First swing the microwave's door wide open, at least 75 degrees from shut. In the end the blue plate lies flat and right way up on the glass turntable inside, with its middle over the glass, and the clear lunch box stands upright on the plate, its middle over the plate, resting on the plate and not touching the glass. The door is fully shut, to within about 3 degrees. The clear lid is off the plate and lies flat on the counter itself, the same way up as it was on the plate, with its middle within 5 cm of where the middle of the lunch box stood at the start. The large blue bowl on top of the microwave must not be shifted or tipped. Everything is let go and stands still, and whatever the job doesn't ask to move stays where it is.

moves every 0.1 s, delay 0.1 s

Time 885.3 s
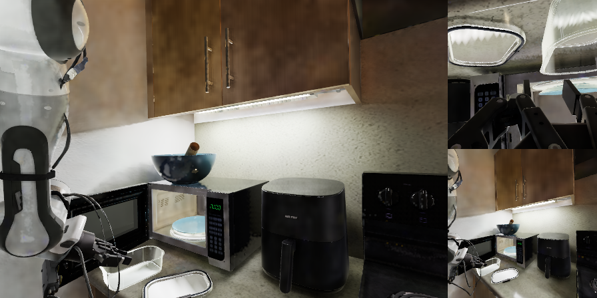C500 R424582417562554557436494576040e421449324

R504524516
R504524516
R504522515
R504519514
R503514513e506513515
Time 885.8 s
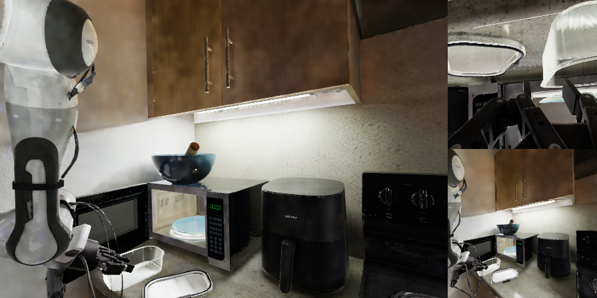C500 R425588418562554557436494576040e422453328

R503512512e507512514
R502512512
R501513511
R500514511
R499512510
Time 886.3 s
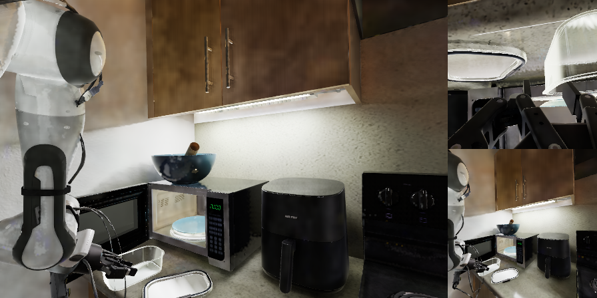C500 R427591419562554557436494576040e423455332

R499509510
R499506510
R499505509
R499504507
R499504504
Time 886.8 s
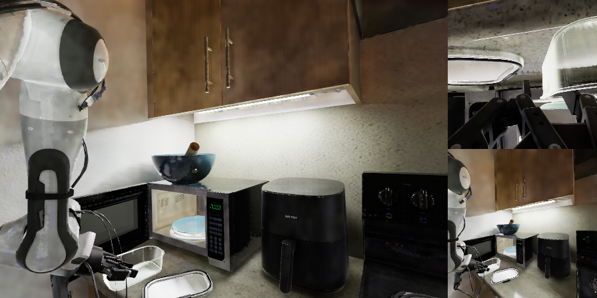C500 R426593421562553558435493576040e424457333

R500502502
hold
hold
hold
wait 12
R500499499500499500460
